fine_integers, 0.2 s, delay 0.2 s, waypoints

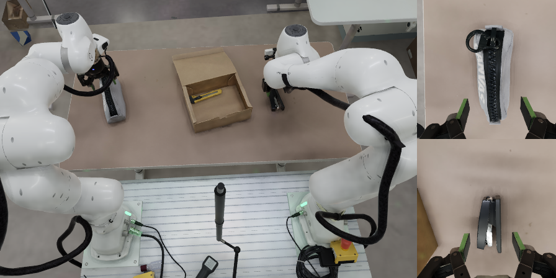R 449 -277 63, 0 0 -100, 19 -98 0, 65. L 476 418 127, 0 -1 -100, 29 -96 1, 81. Camera -272 22 1138, 43 -1 -90, -5 -100 -2
44919,-27736,6272,31227,3008,-16,6535,47564,41813,12675,31017,4544,26,8142

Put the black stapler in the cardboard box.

44812,-27673,3421,31252,2959,-24,6555,47545,41864,12679,31020,4554,-2,8141
